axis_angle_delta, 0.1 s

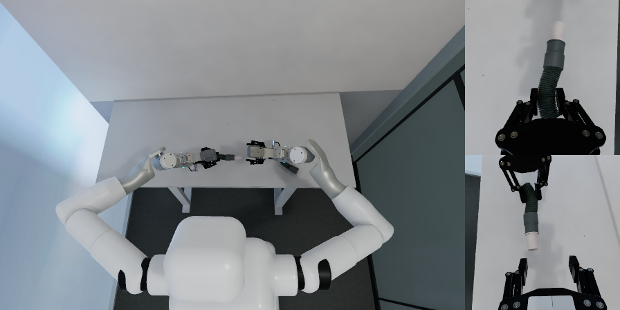R 453 -98 173, 34 68 -65, 91 -5 42, 57. L 457 42 117, 32 -72 -62, -94 -15 -30, 24. Camera 15 -36 1194, 39 1 -92, -1 -100 -1

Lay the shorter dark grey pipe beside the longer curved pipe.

right position: 0.0 0.0 0.0; rotation: -0.35 0.70 -0.62 0.1; gripper: 5.8
left position: 0.6 -1.3 0.9; rotation: -0.27 -0.94 -0.22 2.0; gripper: 1.0
